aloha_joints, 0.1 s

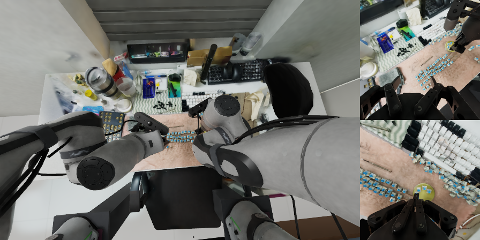R joints 23 23 -4 -145 0 165 -9, 410 -228 31, -4 -4 -100, 46 -89 2, 3. L joints 122 -18 -155 -145 48 190 -52, 398 9 121, 33 -24 -91, -58 -82 1, 88. Camera 320 -65 714, 21 -5 -98, -7 -100 4
[2.121, -0.322, -2.711, -2.539, 0.845, 3.308, -0.899, 1.00, 0.394, 0.403, -0.067, -2.536, -0.001, 2.884, -0.162, 0.03]

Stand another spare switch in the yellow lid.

[2.121, -0.322, -2.711, -2.539, 0.845, 3.308, -0.899, 1.00, 0.396, 0.399, -0.071, -2.539, -0.004, 2.878, -0.162, 0.00]
